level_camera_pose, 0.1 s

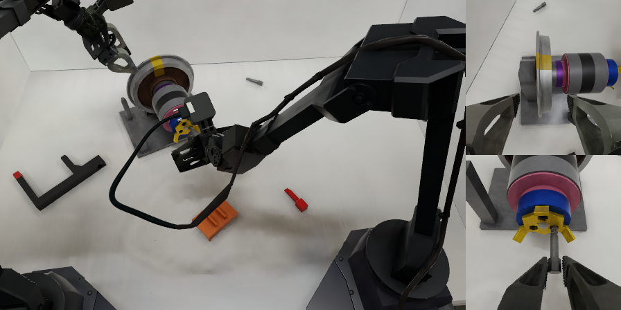R -83 600 449, -36 62 70, 89 0 46, 12. L -238 500 600, 45 87 20, 43 -1 -90, 60. Camera 715, -1 83 56, 100 1 0
R479650362464562570589500546012 L440625400545587520543499410060

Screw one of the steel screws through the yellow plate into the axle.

R479651363464562569589500546000 L440625400545587521543499410060
